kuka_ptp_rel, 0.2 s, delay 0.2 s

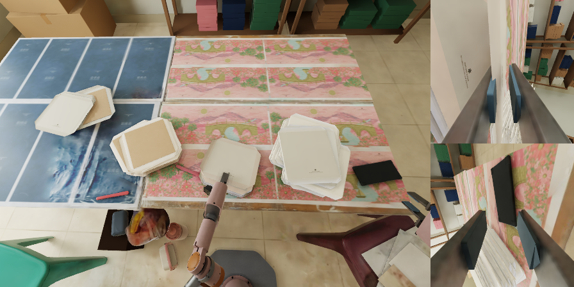R joints 88 -85 -55 -115 31 70 60, 442 -520 104, 79 -3 -61, -61 1 -79, 32. L joints -75 -101 134 -101 56 37 -131, 513 83 73, 89 -26 -37, 35 -11 93, 10. Camera 318 93 757, 44 4 -90, 3 -100 -3

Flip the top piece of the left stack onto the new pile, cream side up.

R: GRIP(32.5)
L: PTP_REL {A1 -1.54, A2 2.21, A3 3.01, A4 -2.27, A5 -4.32, A6 7.28, A7 1.08}
L: GRIP(25.8)
